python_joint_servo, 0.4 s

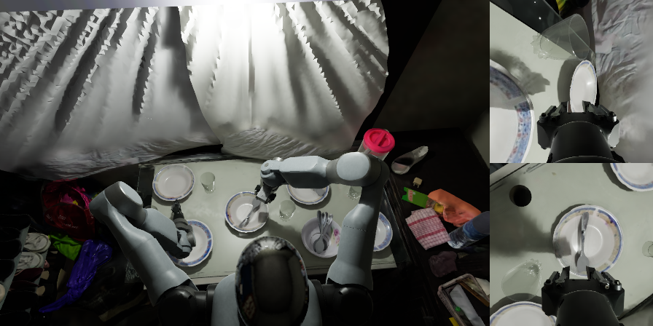R joints -131 -78 71 95 28 -1 -40, 472 -35 111, 10 13 -99, 51 84 16, 35. L joints 141 51 -35 -119 105 -19 68, 491 355 77, 81 22 -54, 52 15 84, 31. Camera -107 46 1352, 54 -1 -84, -4 -100 -1
right.servo_j([-2.279, -1.360, 1.235, 1.660, 0.491, -0.018, -0.701])
right.gripper.move(0.035)
left.servo_j([2.454, 0.897, -0.608, -2.079, 1.832, -0.332, 1.181])
left.gripper.move(0.031)

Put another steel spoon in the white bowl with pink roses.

right.servo_j([-2.388, -1.358, 1.322, 1.582, 0.439, -0.055, -0.750])
right.gripper.move(0.036)
left.gripper.move(0.032)
